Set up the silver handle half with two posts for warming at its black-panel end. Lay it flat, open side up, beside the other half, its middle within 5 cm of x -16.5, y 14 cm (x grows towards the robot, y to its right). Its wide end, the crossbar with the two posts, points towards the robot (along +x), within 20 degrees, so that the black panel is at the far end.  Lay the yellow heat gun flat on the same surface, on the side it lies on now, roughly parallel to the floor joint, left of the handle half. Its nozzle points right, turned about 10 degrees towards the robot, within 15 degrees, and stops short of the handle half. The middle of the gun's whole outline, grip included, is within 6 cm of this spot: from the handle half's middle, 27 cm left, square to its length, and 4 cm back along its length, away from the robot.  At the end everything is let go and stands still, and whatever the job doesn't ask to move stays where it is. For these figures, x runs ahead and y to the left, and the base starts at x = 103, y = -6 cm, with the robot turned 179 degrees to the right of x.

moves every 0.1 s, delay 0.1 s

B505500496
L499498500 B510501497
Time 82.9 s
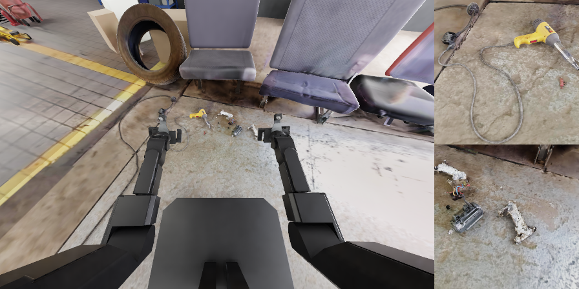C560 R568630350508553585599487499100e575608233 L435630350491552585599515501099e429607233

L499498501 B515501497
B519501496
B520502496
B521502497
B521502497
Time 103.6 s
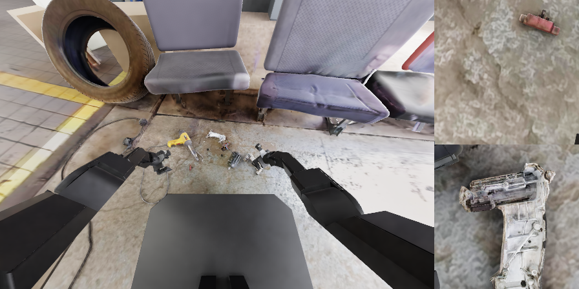C560 R566690330474591534580500560089e588597255 L423687323544588519539501408086e406583270

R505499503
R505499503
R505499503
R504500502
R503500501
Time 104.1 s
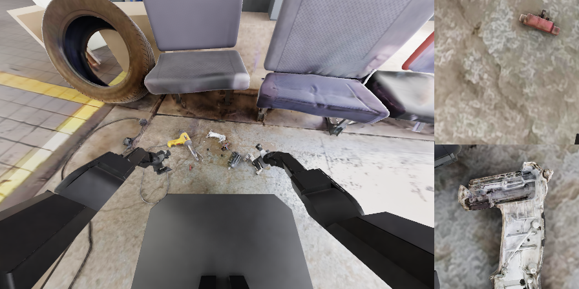C560 R566689330475590534580500559089e589597255 L423687323544588519539501408086e406583270

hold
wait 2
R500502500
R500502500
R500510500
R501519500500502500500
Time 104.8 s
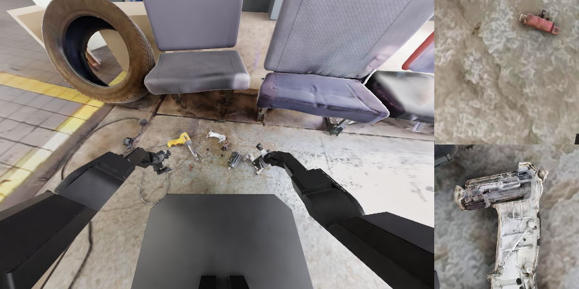C560 R567689331474590536581500559089e589597255 L423687323544588519539501408086e406583270

R502526495497503499500
R495525494497502500500
R492521494
R494518493497499500500
R497513495
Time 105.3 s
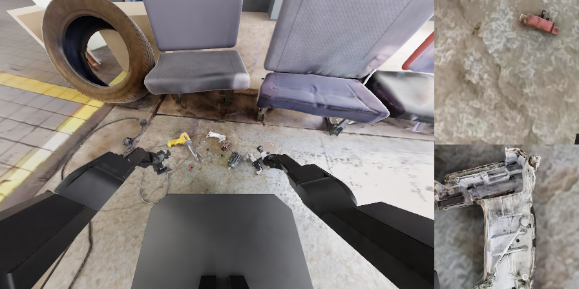C560 R569696331475589538584500555089e585595263 L423687323544588519539501408086e406583270

R497511495497500499500
R495509496
R493509496
R493511497
R494512497497499499500
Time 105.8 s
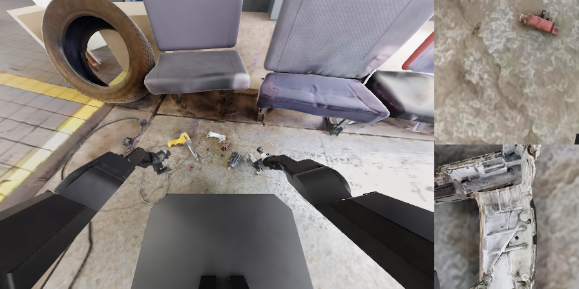C560 R570699331476589538584500554089e583592270 L423686323544588519539500408086e406584269

R495513496 L500502501
R495511495 L501503501
R494510497 L502502501
R493509500
R493509502
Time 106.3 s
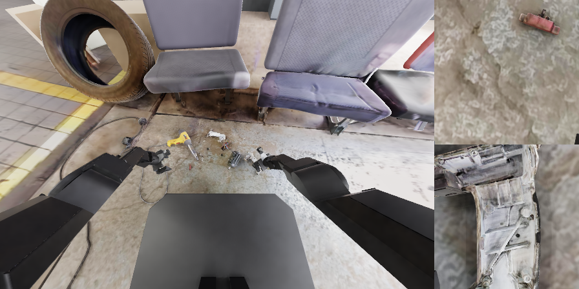C560 R570700330477590536585500553089e582591272 L423684323544588519539500408086e403583267

R493509500 L498501500
R493510499
R493511498
R494509499
R494508498499498500460 L498501500
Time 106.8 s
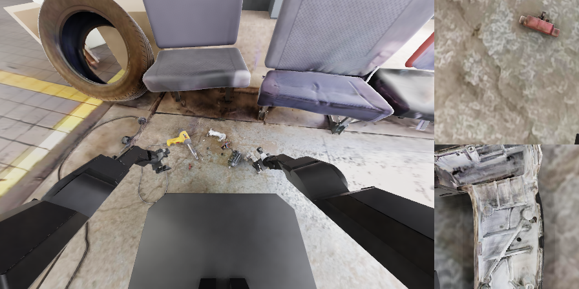C560 R570700330477590537585500553089e581590273 L423681323544588520539501408086e401583264

R493505498499498500460
R493503499499498499460
R493502500500498499473
R493502500500498500473
R493500502501498501473
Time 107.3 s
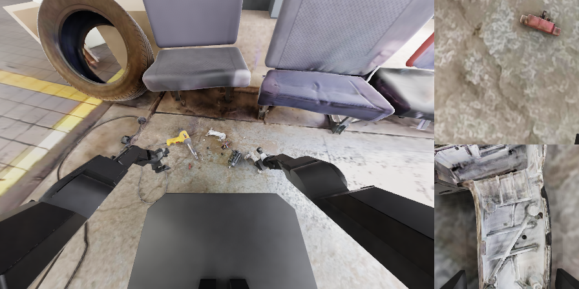C560 R570700330477590537584500554055e581590274 L423681323544588520539501408086e400583263

R496502498
R499503498
hold
R500503497
R501502499
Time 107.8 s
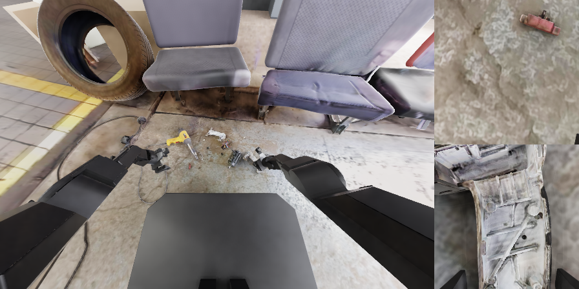C560 R568700330476590537584500555055e580590274 L423680323544588519539501408086e400583263

R501502499
R501502499
R501502499
R501502499
R501502499e501503497
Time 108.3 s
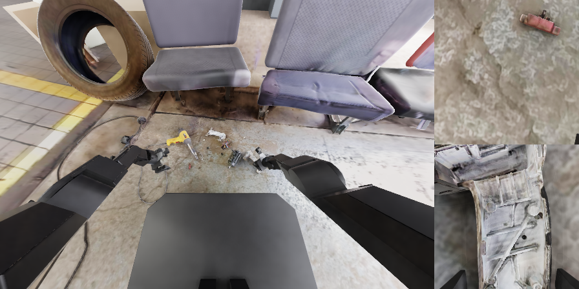C560 R568700330476590536584501555055e580590275 L423680323544588519539501408086e400583263

R501502499e502504496
hold
R500500503
hold
hold
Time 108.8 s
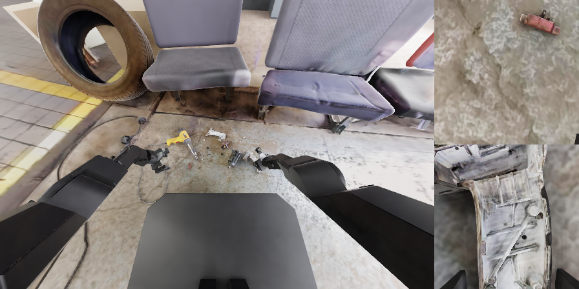C560 R568700330476590536583500556055e580590274 L423680323544588519539501408086e400583263

hold
hold
R500499500
R500498500
R500493500 L500502498
R500489500
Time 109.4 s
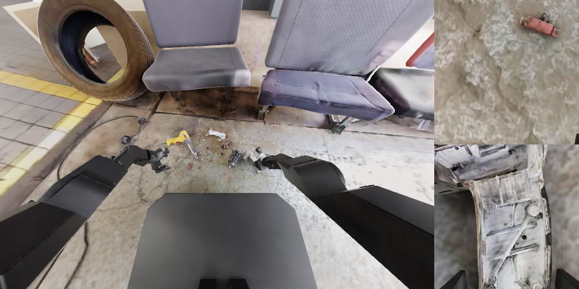C560 R568700330476591534584501555055e580591272 L423680323545587520539501408086e400583263

R500479503504499501490
R505470509504500499490
R504454519507499500490
R501447517506499501490
R491451525507505500490
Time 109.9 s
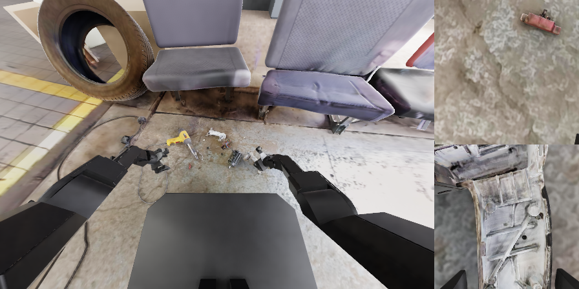C560 R567692327476592531584503555055e585599254 L422681323544587520540500408086e400583263

R481460529507511499490
R465474529505513501490
R453485527504513503490
R468492518502509502490
R476493519502510501490
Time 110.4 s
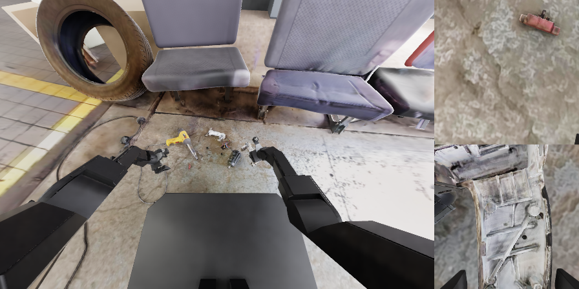C560 R556681336484591539593501536055e576604248 L422681322544588519540500408086e400583263

R480493525502514499490
R478494519501509501490
R469495516500507502490
R479498515500511500490
R478497516500510501490
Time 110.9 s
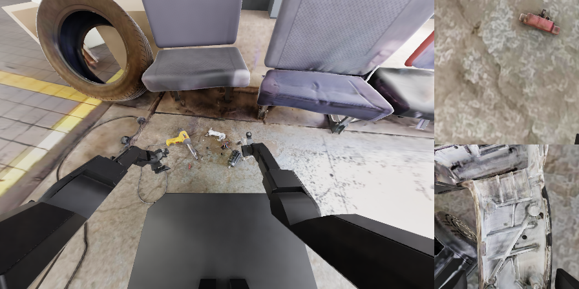C560 R547681344494590542599500516055e564605254 L422681322544588519540500408086e400583263

R478495516501507501490
R484496513501505500490
R489497510500505499490
R491497508500504500490
R490496508501502501490e497492512
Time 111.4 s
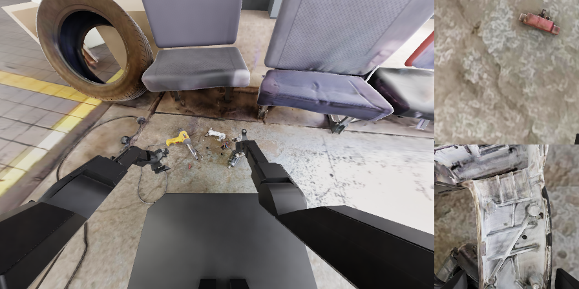C560 R540681349499591542600500503055e555603260 L422681322544588519540500408086e400583263

R492495508501503500490e499492512
R494495508
R494495509501502499490
R493495509
R490495506
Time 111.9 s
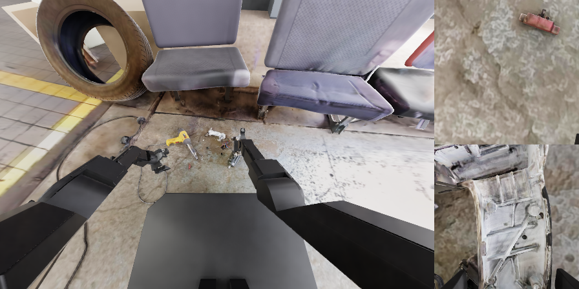C560 R537681351503590542600499497055e554601264 L422681322544588519540500408086e400583263

R493495504
R496496503
R498496503
R498496503
R498496504
R499496503
R498496503
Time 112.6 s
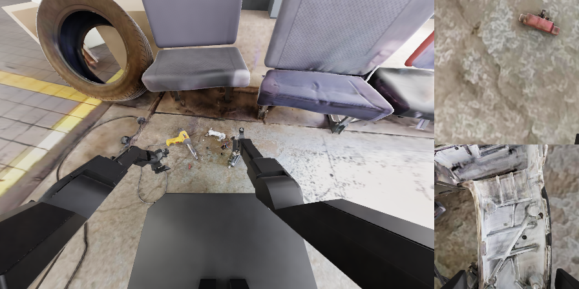C560 R536680352502590543600499497055e553601265 L422681322544588519540500408086e400583263

R498496502
R499497502
R500497502
R500497502
R500498501
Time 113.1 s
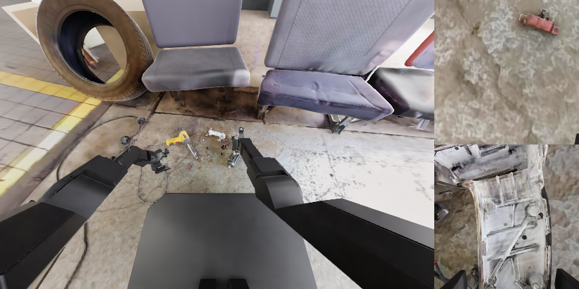C560 R536680352502590543600499497055e553600266 L422681322544588519540500408086e400583264

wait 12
B506500500
B510501499
B515502498
B519503497
B520503497
B520504498
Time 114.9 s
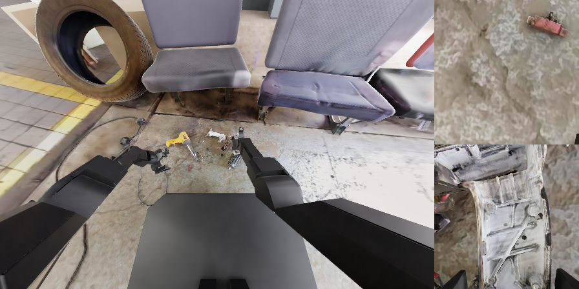C560 R536680352502590543600499497054e553600266 L422681322544588519540500408086e400583263

B520504497
B520504497
B520504497
B520505497
B520505497
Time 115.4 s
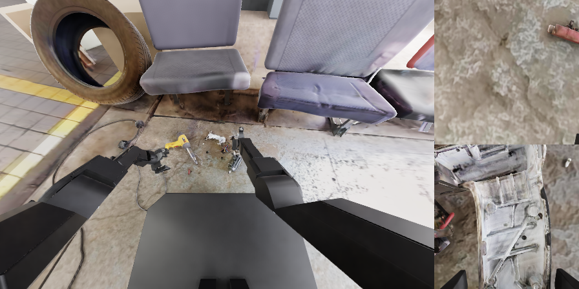C560 R536680352502590543600499497054e553600266 L422681322544588519540500408086e400583263

B520505497
B520505497
B520505497
B520505497
B520505497
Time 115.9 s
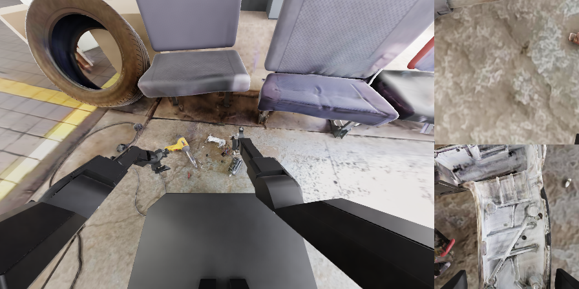C560 R536680352502590543600499497054e553600266 L422681322544588519540500408086e400583263

B520505497
B520505497
B519505497
B519505497
B519505497
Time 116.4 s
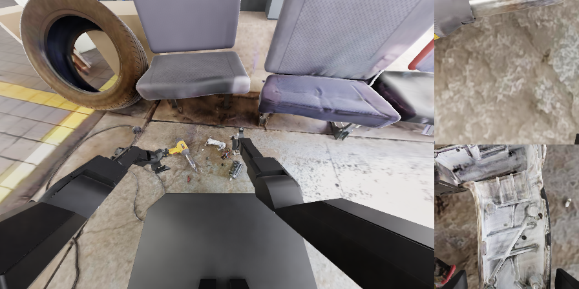C560 R536680352502590543600499497054e553600266 L422681322544588519540500408086e400583263

B520505497
B520505497
B520505497
B520505497
B520505497
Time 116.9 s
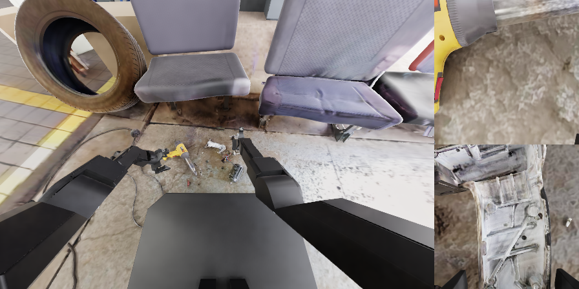C560 R536680352502590543600499497054e553600266 L422681322544588519540500408086e400583263

B520505497
B520505497
B520505497
B520505497
B519505497
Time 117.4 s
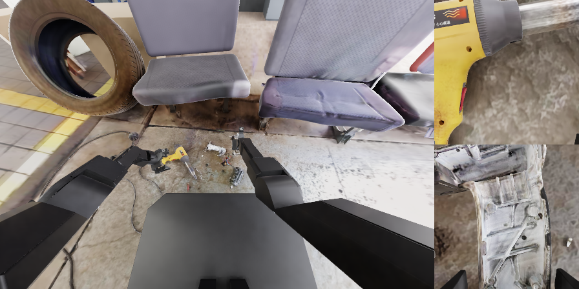C560 R536680352502590543600499497054e553600266 L422681322544588519540500408086e400583263

B519505497
B519505497
B520505497
B520505497
B520505497
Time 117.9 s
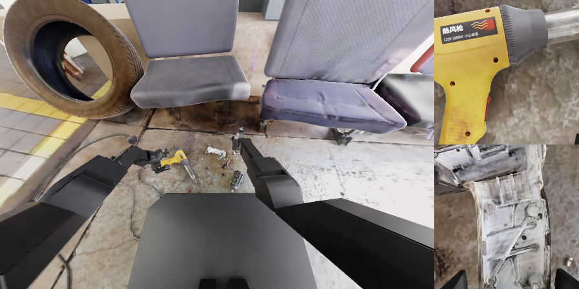C560 R536680352502590543600499497054e553600266 L422681322544588519540500408086e400583263

B520505497
B520505497
B520505497
B515504498
B510503499
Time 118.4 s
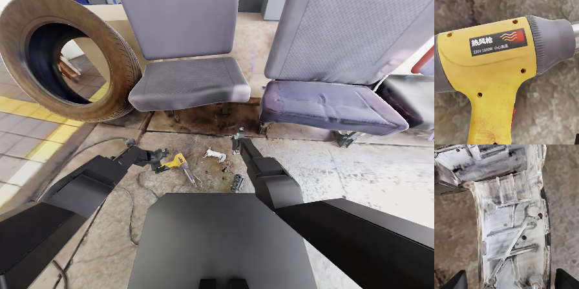C560 R536680352502590543600499497054e553600265 L422681322544588519540500408086e400583262

B505502499
hold
hold
hold
R500507500500501500490
R501516500
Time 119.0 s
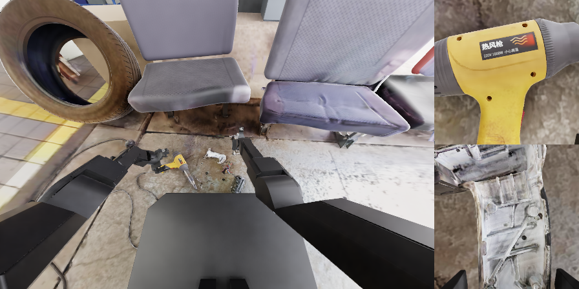C560 R536680354502589545600499497054e553599268 L422681322544588519540500408086e400583263

R500520496497501501490
R500521492496501501490
R499517491496501501490
R498514491496501501490
R498509493
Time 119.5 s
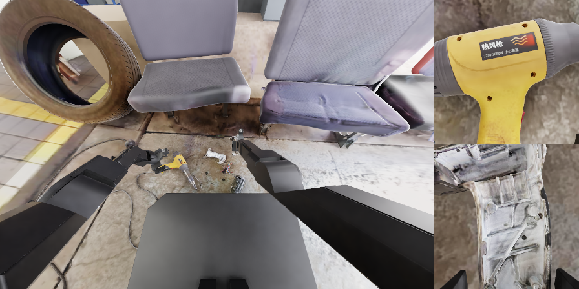C560 R536687355503589546600499497054e553593277 L422681322544588519540500408086e400583263

R498508492496500501490
R498509492e500496508
R499510494e500500507 L499497503
R500510496 L499498502
R499511498
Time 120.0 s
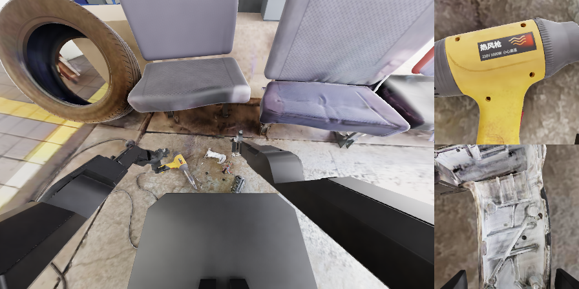C560 R536688353502590544600500497054e553590282 L423680323544588519539500408086e400583263

R499512497 L495502497
R499511497 L493502497
R499512498 L496500500
R499512498 L500499502
R499512499
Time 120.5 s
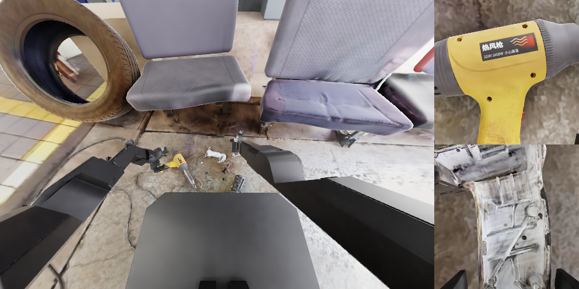C560 R536689353502590543600500496054e553589282 L423676323544588519539501408086e398583260

R499512499 L500502499
R500512499 L500502499
R500512499
R500509499
R500506499
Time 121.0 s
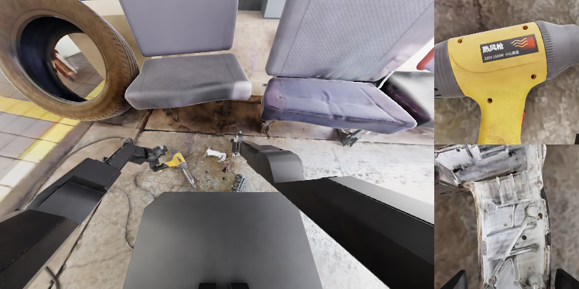C560 R536689353502590543600500497054e553589282 L423673323544587520539501408086e396583258

R500503499
hold
hold
R500502500
R500502500
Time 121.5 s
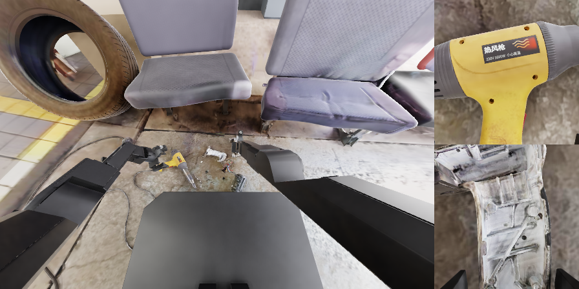C560 R536689353502590543600500497054e553589282 L423673323544588519539501408086e396583257

R500502500
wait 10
L500502499
hold
hold
hold
hold
R500504500
R500507500
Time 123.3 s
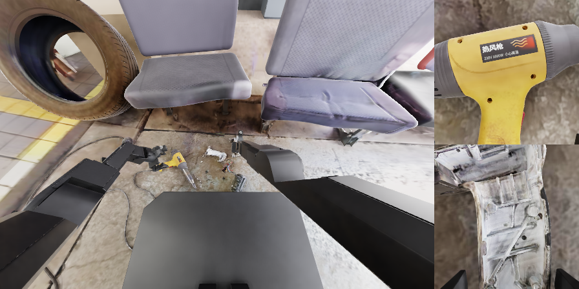C560 R536689353502590543600500497054e553589282 L423672323544588519540500408086e396583257

R500510500 L500502501
R500511499 L500503500
R500509500 L501503500
R500506500
R500503500
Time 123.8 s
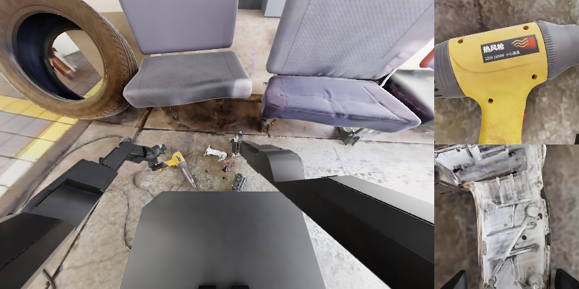C560 R536689353502590543600500497054e553589283 L423670323544588519539501408086e395583256

hold
hold
hold
hold
hold
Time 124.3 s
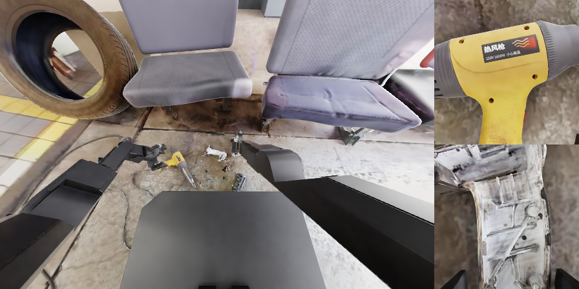C560 R536689353502590543600500497054e553589283 L423670323544588519539501408086e394583255

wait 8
R500501499500501500533
R500501499500501500533
R499501499500500500527
R499501500500500500507
hold
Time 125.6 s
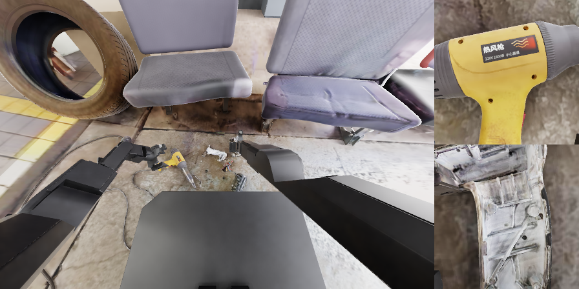C560 R536689353502590543600500496086e552589282 L423669323544588519539500408086e394583255

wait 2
R500500500
R500498499
R500496499e502525470
R500493502504500500500
R500488502502502502500
R500481506503500501500
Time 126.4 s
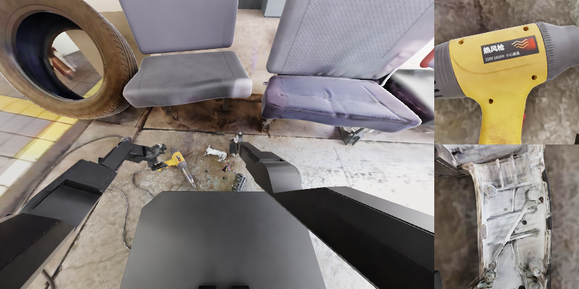C560 R535688350502592540600500496086e552596272 L423669323544588519539500408086e394583255

R500475505504500500500e507517474
R501472501504500499500e509516473
R502462498505498498500
R511455496504500499500
R511451498506500498500
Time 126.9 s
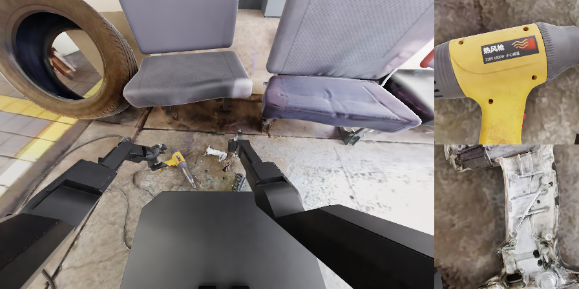C560 R533676345500592539600502496086e553603259 L423669323544587520539500408086e394583255

R508450499506500498500
R505459499505499499500e515506485
R507468499504500499500e517504491
R509484500502499498500
R506493501
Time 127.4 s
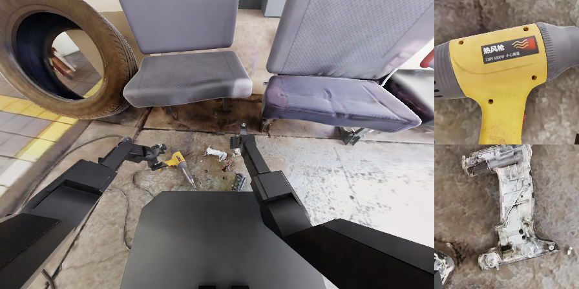C560 R534660344501590543600501496086e557607250 L423669323544587520539500408086e394583255

R504498499
R505499499
R505499499
R505499499
R505499499
R503500500
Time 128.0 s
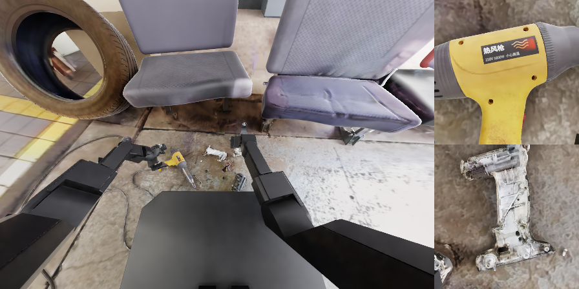C560 R534659344502590543600500496086e557607250 L423669323544587520539500408086e394583255

hold
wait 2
L498508501499502500500
L497517501
L492523502498502502500
L499524502499503501500
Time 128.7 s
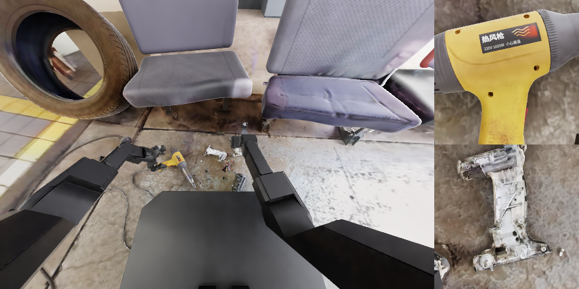C560 R535659344502590543600500496086e558607250 L421673323545587519537501407086e396582259

L501524502
L500523500498501501500
L498520499
L499518499
L499514499
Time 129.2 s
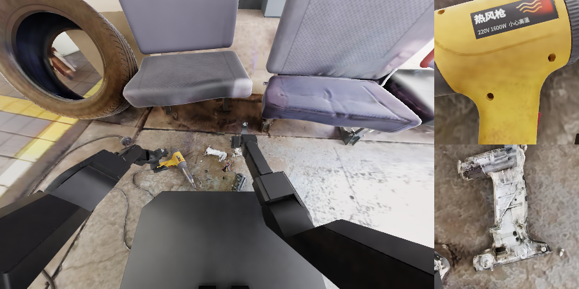C560 R535659344502590543600500496086e558607250 L421683323546587518534501406086e404581270

L500511499
L500507500
L500505501
L500505501
L501506502
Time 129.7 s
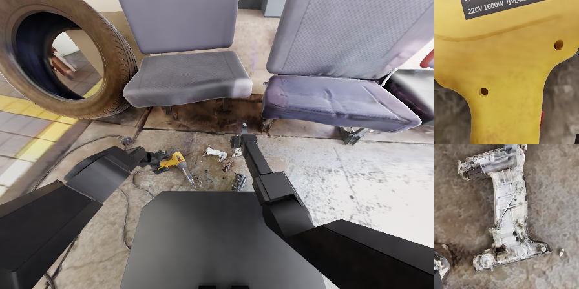C560 R535659344502590543600500496086e558607250 L420687323546587517534501406086e411581277

L502504501498500501460
L500503500499500501460
L499502500499500501460
L502500503500501500470
L502500503500501500477
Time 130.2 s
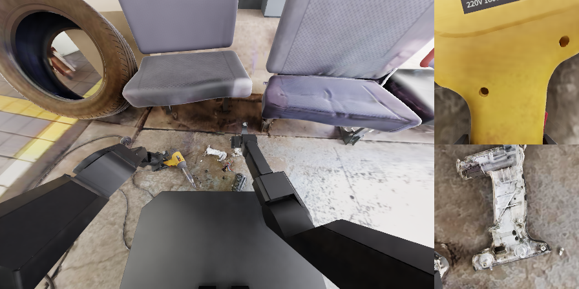C560 R535659344502590543600500496086e558607250 L420688323545588517535500406044e414580281

L502500503500501500477
L502500503500500500477
L503499503e489504489
L502497503e482505483
L507493508503492495490e476505477
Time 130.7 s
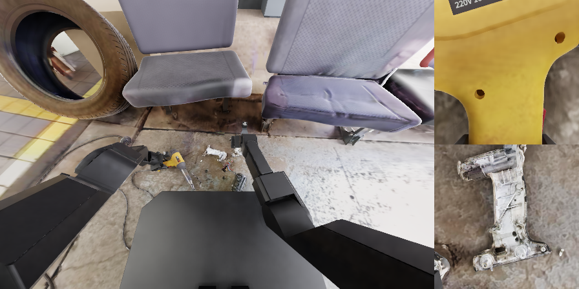C560 R535659344502590543600500496086e558607250 L422687325546587519540498408043e413580279

L495493496501507503490
L490487498
L495480504503500498490
L500477510505500497490
L500478511505500497490
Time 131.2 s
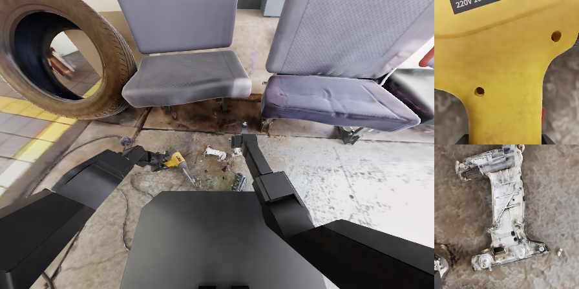C560 R535659344502590543600500496086e558607250 L421684321543590512533497406043e405582270

L498484510504499498490
L494490508503498499490
L494495504502498499490
L493496503502498499490
L493495503502498499490
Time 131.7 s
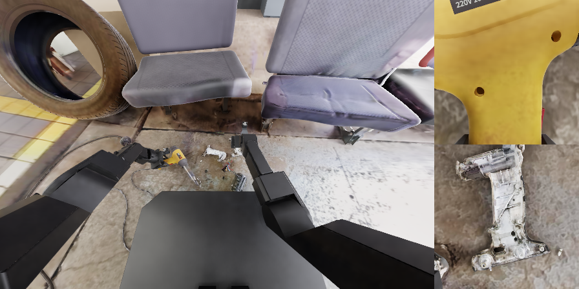C560 R535659344502590543600500496086e558607250 L422681323544589513532498405043e402582267

L493496503502498499490
L494497502
L496498502
hold
hold
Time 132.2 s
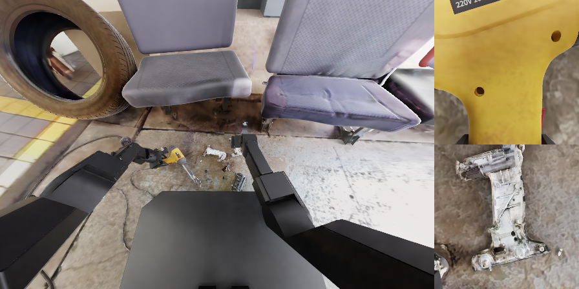C560 R535659344502590543600500496086e558607250 L421679324545588516534499406043e401582266

hold
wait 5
L505494504500499500490
L510486509500498500490
L517484518502492498490
L520488522503487498490
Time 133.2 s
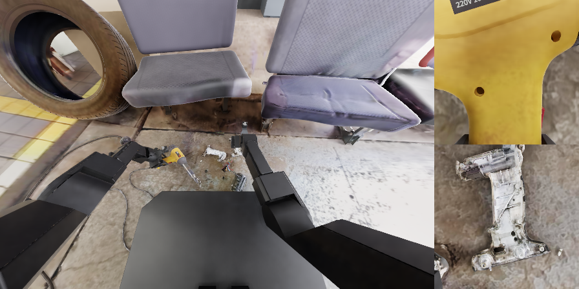C560 R535659344502590543600500496086e558607250 L421677324542589515538498407043e400583263

L526494521503484497490
L533500517502483496490
L540502516501483495490
L537500519501483496490
L533498521502482496490
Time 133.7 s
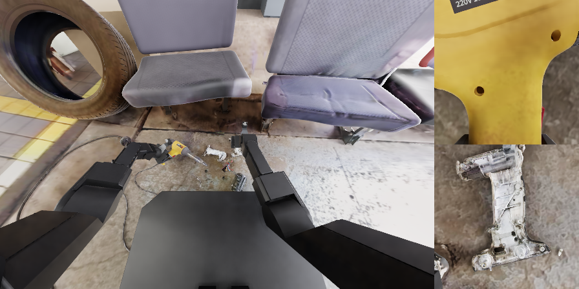C560 R535659344502590543600500496086e558607250 L427675332533590528565500424043e406591256

L532498520502482496490
L533498520502482496490
L535499518502483496490
L535499517502483496490
L535498518502483496490
